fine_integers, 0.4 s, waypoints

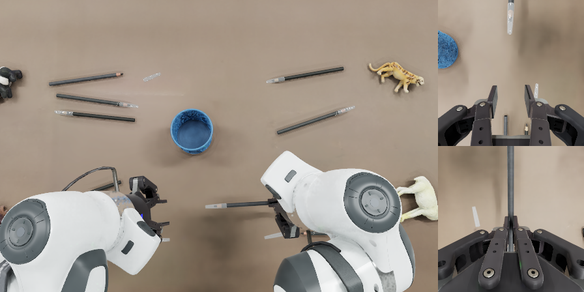R 418 -107 97, -3 19 -98, 100 5 -2, 7. L 400 119 118, 1 -31 -95, -99 -10 2, 39. Camera 437 13 883, 12 -1 -99, -1 -100 1
41782,-10654,9685,-20614,-21592,-1790,713,40016,11895,11848,21541,-19384,3159,3948

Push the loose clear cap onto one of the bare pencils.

44049,-13246,9386,-27010,-14393,-851,26,39192,12561,11329,21385,-19604,3418,4042
